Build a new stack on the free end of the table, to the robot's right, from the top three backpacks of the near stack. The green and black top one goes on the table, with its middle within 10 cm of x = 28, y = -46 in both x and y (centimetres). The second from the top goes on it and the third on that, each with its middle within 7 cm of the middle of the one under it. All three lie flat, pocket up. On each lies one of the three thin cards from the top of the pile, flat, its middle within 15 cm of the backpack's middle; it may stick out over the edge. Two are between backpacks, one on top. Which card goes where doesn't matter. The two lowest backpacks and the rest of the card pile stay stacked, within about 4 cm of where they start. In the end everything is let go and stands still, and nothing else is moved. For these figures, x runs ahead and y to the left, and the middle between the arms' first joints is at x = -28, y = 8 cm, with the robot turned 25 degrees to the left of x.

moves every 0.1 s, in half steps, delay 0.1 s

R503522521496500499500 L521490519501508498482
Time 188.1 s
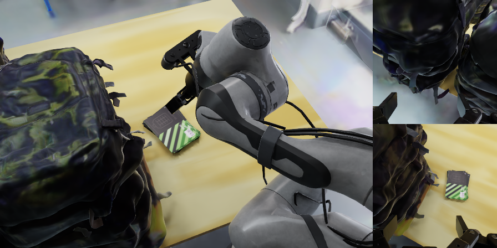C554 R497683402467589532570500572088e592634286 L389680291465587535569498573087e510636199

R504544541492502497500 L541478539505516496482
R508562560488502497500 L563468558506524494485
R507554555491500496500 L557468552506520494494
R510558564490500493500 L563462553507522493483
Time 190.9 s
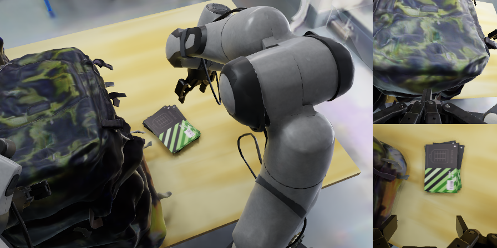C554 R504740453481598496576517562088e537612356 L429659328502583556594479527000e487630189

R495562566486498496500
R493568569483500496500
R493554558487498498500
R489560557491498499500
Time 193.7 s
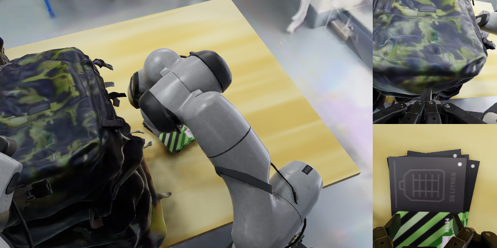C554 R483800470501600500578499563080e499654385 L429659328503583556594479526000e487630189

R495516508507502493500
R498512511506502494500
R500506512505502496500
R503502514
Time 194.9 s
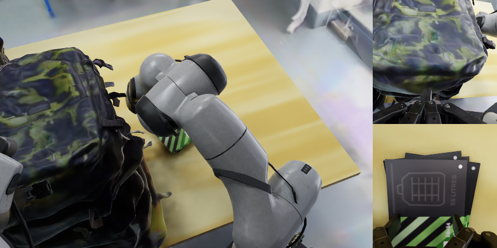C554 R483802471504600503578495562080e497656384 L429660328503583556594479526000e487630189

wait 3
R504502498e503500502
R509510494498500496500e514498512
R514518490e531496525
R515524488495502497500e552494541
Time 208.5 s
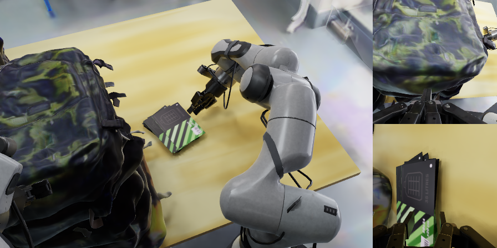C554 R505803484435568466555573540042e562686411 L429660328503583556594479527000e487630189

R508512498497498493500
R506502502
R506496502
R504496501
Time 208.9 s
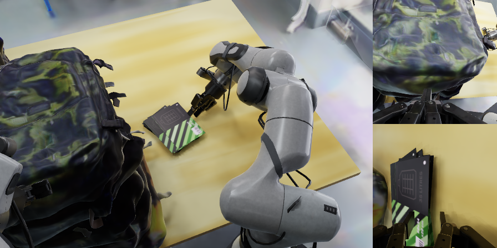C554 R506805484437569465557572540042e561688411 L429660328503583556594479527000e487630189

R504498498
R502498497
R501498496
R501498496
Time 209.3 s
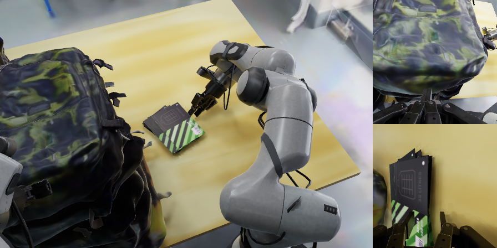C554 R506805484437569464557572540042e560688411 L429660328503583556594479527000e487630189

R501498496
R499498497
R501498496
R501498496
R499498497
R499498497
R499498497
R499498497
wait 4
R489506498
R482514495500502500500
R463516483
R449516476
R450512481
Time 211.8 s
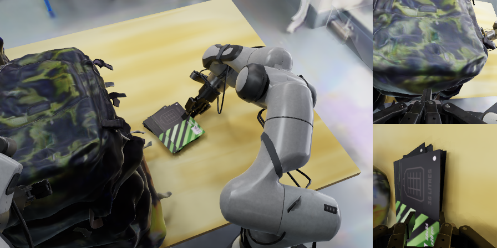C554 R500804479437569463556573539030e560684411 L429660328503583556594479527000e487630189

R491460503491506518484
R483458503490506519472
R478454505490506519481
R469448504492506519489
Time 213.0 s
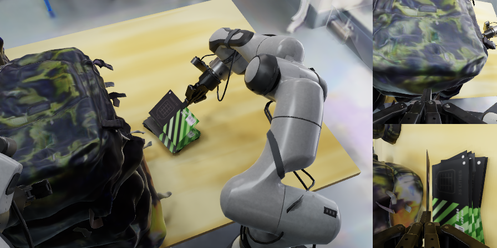C554 R496783477430558458547582533002e564675410 L429660328503583556594479527000e487630189

R491496503497506505498
R493496507
R496496507
R498498506
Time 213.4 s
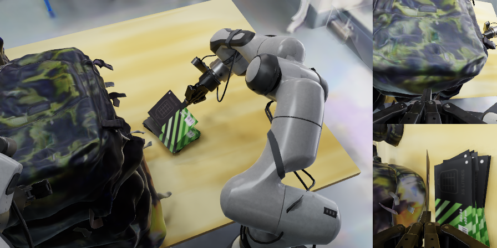C554 R495783477427555459546583531002e564675409 L429660328503583556594479527000e487630189

R499500504
R501502506
R502502504
R502502504
R502502504
R502502504
R499502504
R499502504
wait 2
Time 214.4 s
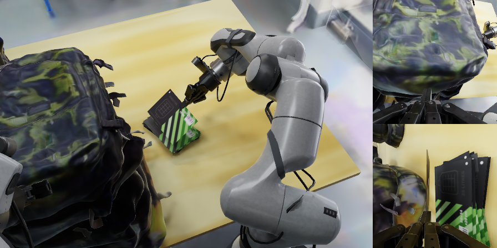C554 R495782477427555459546583531002e564675409 L429660328503583556594479527000e487630189

hold
hold
hold
hold
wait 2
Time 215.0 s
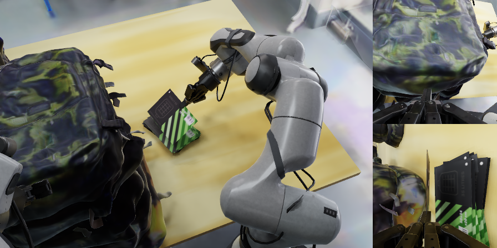C554 R495783477428556459546583531002e564674409 L429660328503583556594479527000e487630189

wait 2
R500454500
R500408500
R498364496
R498332492
R499320480500494500498
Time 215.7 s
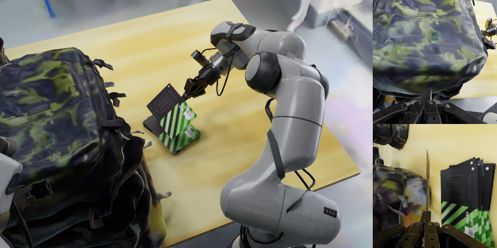C554 R494770481427555460546583531002e564669408 L429660328503583556594479527000e487630189

R502322468498490499498
R502330461498490499498
R500338460497490498498
R498342460497490498499
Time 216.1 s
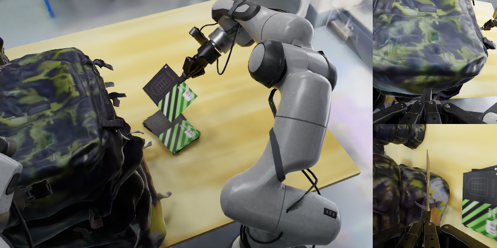C554 R493744480429555457544583534002e563656404 L429660328503583556594479527000e487630189

R499344461497490498499
R499344466498490499499
R498342470498490499498
R499342476498490499498
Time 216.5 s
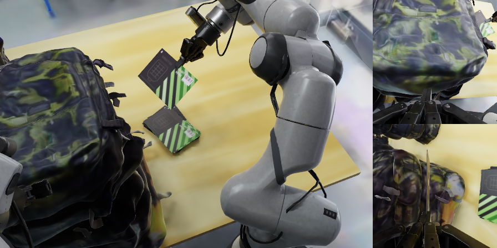C554 R492719477432555452542583537002e562646399 L429660328503583556594479527000e487630189

R500342478498490499499
R499342483497492501498
R498344484497492501499
R499346487497492501499
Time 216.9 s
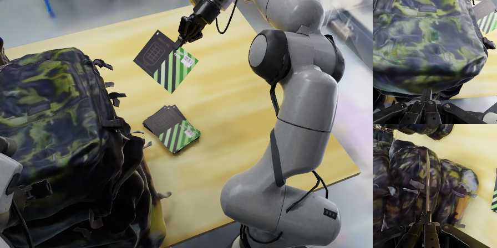C554 R491698475434555448539584538002e560642397 L429660328503583556594479527000e487630189

R497348491498490499499
R494348491498490499499
R492346495498490499498
R483358493499490502499
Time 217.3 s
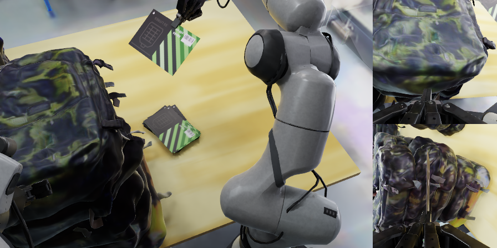C554 R490674471439556444538583541002e556643398 L429660328503583556594479527000e487630189

R486402500498494503499
R479410498500500507499
R491448506498504506498
R500468507498504506498e474558528
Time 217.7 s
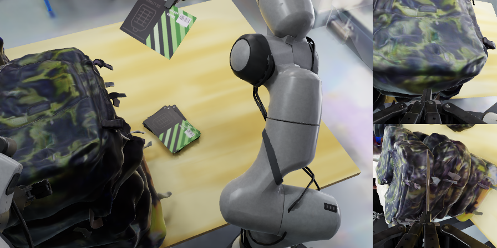C554 R486658468441556442536583543002e550650402 L429660328503583556594479527000e487630189

R506484509497504505499e482548524
R507498512
R502504511
R502504511
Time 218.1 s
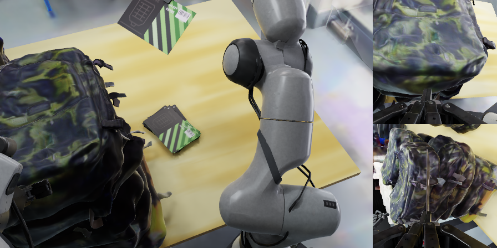C554 R486656468440554441535584542002e547653404 L429660328503583556594479527000e487630189

R505502511
R508502510
R511502509
R509502508
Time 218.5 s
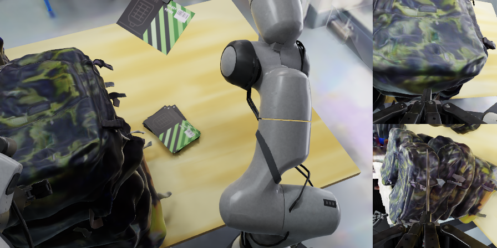C554 R486656469440555442535584542002e547655405 L429660328503583556594479527000e487630189

R508500505
R505498503
hold
R499496497
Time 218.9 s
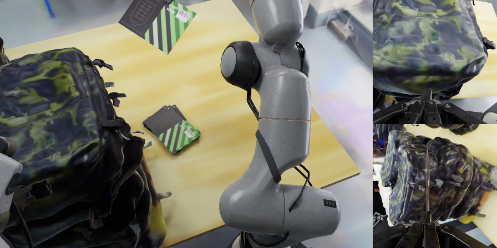C554 R487657470439554442536584541002e547656405 L429660328503583556594479527000e487630189

R497496498
hold
hold
R502504501
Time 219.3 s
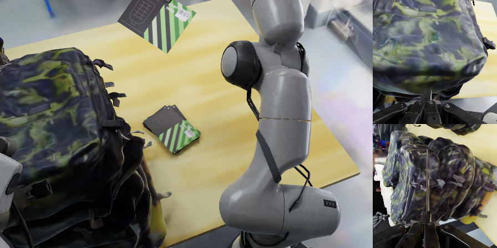C554 R487656469438553442535585541002e547656405 L429660328503583556594479527000e487630189

R502506501
R503506502
R502506501
hold
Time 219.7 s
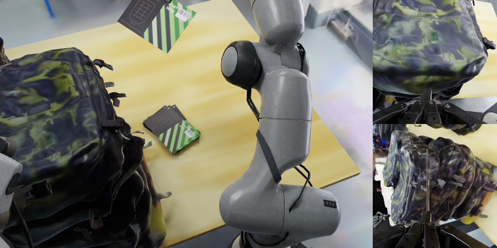C554 R487656470438553442535585541002e547656405 L429660328503583556594479527000e487630189

hold
hold
hold
hold
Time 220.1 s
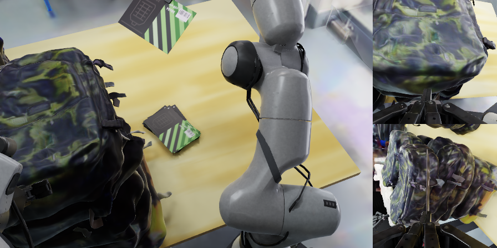C554 R487656469439554442535584541002e546656405 L429660328503583556594479527000e487630189

R491496499e498490496
R469484492502498501499e495476489
R437466480502496504499e490456479
R399448465503496507499e484430463
R363432443502496508499e480404446
R339428418499496504499e477380425
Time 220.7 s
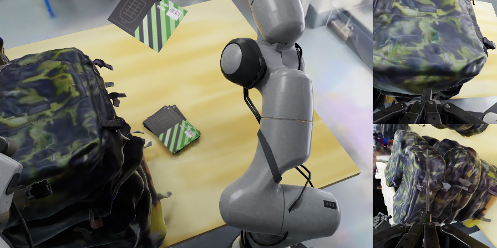C554 R475651466438551440530585542002e544651402 L429660328503583556594479527000e487630189

R325430392501496503499e475366407
R323440369e480358389
R329458352499500497499e485358373
R345482338496504495499e492364363
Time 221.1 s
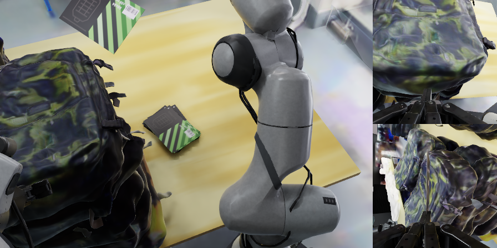C554 R446640449440550438525586545002e538637392 L429660328503583556594479527000e487630189

R361506332496506492499e494376357
R384528338495510489499e499388356
R409542351498514489499e501404360
R432548374499516487499e505420369
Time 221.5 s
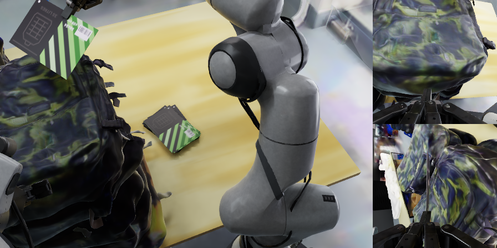C554 R424640424443551436528585544002e535623377 L429660328503583556594479527000e487630189

R457546405499516490499e507436387
R479534438502516494499e508454412
R493518471501514498499e510468437
R502504494501512503499
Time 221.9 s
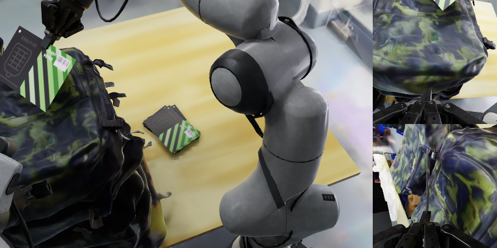C554 R418646410445556438534583544002e535616366 L429660328503583556594479527000e487630189

R506496506499512504499
R505492511498510506499
R503490509498508506499
R501488506500508507499
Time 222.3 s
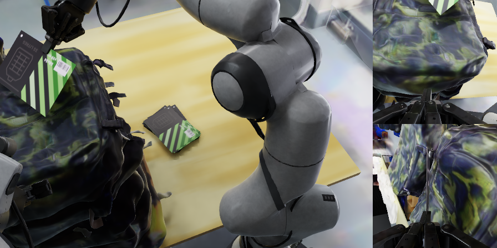C554 R418647410444555438536583542002e535615363 L429660328503583556594479527000e487630189

R502490504501506506499
R502494501
hold
hold
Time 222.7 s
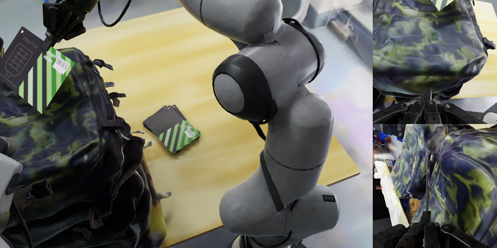C554 R419646411441554440535584542002e536614361 L429660328503583556594479527000e487630189

hold
hold
hold
R489520491
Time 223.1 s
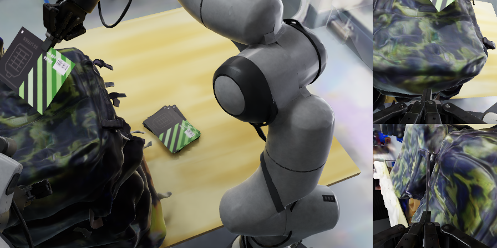C554 R419646411441555441535584542002e536614360 L429660328503583556594479527000e487630189

R478538479
R470556469
R465566458
R478560469501498498514
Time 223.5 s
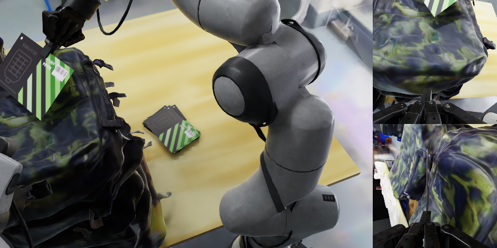C554 R416653408441554440534584541002e536614360 L429660328503583556594479527000e487630189

R493552486501500498507
R504548501505500496514
R511548509508500496500
R512544508510500492507
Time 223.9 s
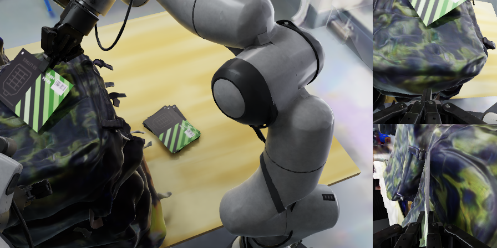C554 R415661407441554441535584542018e535613359 L429660328503583556594479527000e487630189

R511542505512498489500
R521530516511498490500
R528518526510496492500
R537504539507496493500
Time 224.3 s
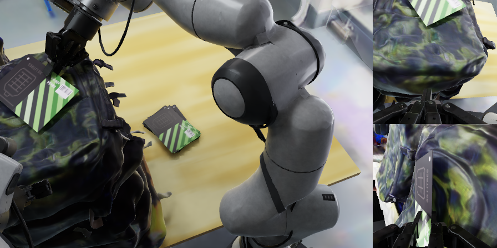C554 R416665409441557442537582544017e536613359 L429660328503583556594479527000e487630189

R546494547506496494500
R527478561512496489500
R507464569518494480500
R487454575521492475500
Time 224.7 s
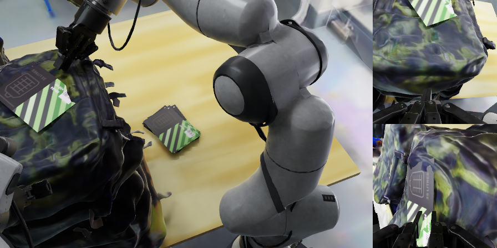C554 R421665418442562448540578549017e536614361 L429660328503583556594479527000e487630189

R464464570519504472500
R449480567515516469500
R442500563513528470491
R435512563513538470491
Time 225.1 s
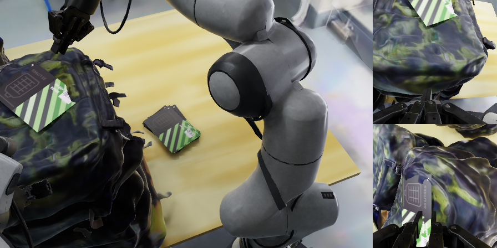C554 R417660426448575459552566554015e533616365 L429660328503583556594479527000e487630189

R428520563514542471494
R425522563515544469500
R441516550510532478500
R442514548509532479492
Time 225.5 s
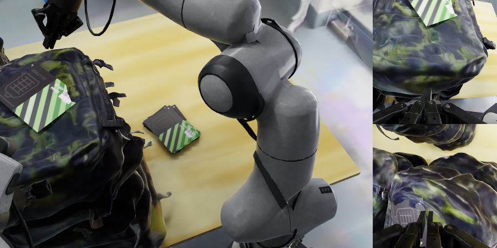C554 R408663432452585476571553547008e527619366 L429660328503583556594479527000e487630189

R447516551508532481491
R450518554509532482493
R457514544506524487500
R459514537505520489500
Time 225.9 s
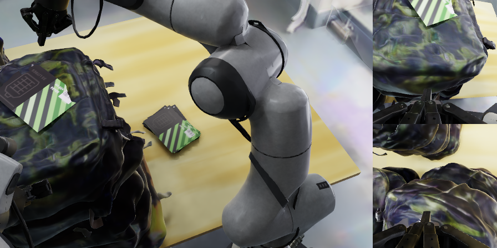C554 R403664436456588485579546541000e524621368 L429660328503583556594479527000e487630189

R464514536505518489500
R464514536505518489500
R465514535505518489500
R465514532504518491500
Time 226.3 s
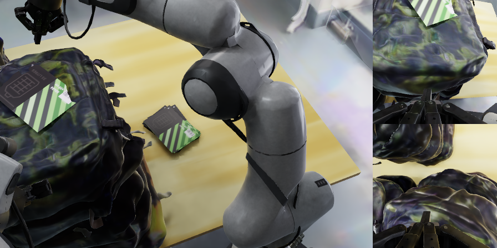C554 R400664439459591491583542536000e520623369 L429660328503583556594479527000e487630189

R467514531502516489500
R469516530502516489500
R472516527501514491500
R480516520500512493500
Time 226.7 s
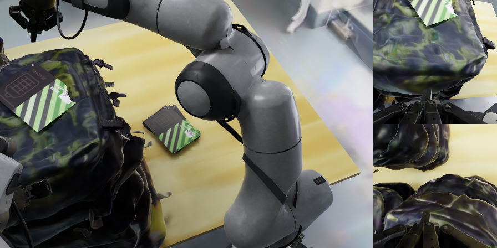C554 R397665441460591495586540533000e517625370 L429660328503583556594479527000e487630189

R486514517500508493500
R492514516500506493500
R493512514500506493500
R492514512497506493500
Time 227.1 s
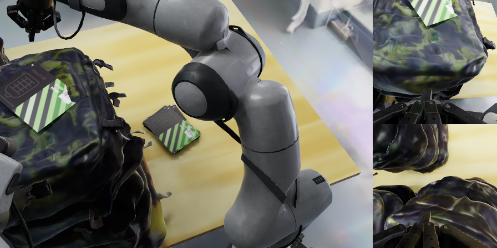C554 R397665442461592496587539532000e516626371 L429660328503583556594479527000e487630189

R491510511499504494500
R492502512
R495490511
R500482507
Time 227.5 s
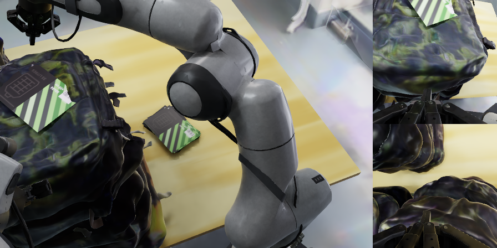C554 R395669443463593495588536530000e514629373 L429660328503583556594479527000e487630189

R503482502
R503488499
R502496497
R502502497
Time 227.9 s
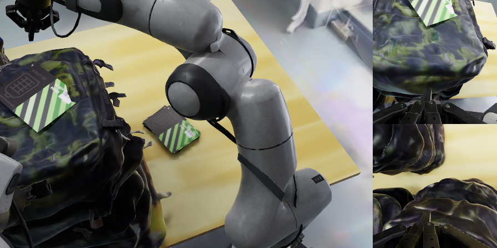C554 R395666444462593496588537530000e513629373 L429660328503583556594479527000e487630189

R503504495
R502504497
R502504497
R504504498
R504504498
R504504498
R504502498
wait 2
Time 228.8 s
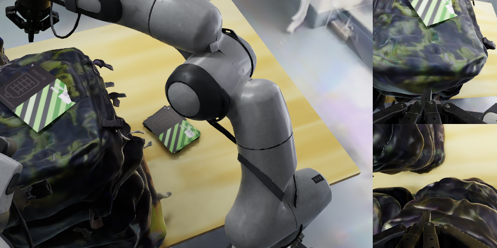C554 R395667443463593496588537530000e513629373 L429660328503583556594479527000e487630189

R503498499
R503496499
R502498501
hold
hold
